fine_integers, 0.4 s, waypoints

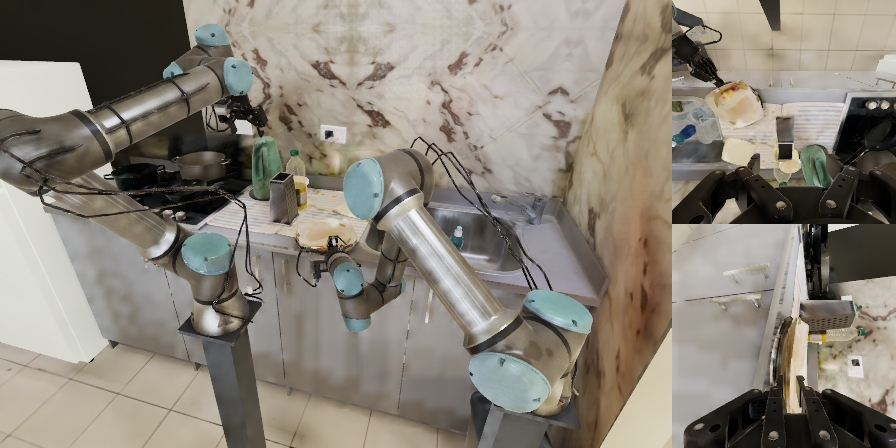R 358 183 43, 85 43 -30, 27 13 96, 20. L 376 452 412, 44 2 -90, -1 100 2, 87. Camera -630 -124 705, 84 25 -48, 28 -96 0
35847,18329,4341,11232,18057,13390,2024,37559,45191,41183,-45,26820,281,8714

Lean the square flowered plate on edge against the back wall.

38700,19681,3216,11232,18070,13358,2005,37560,45191,41185,-45,26819,281,8715
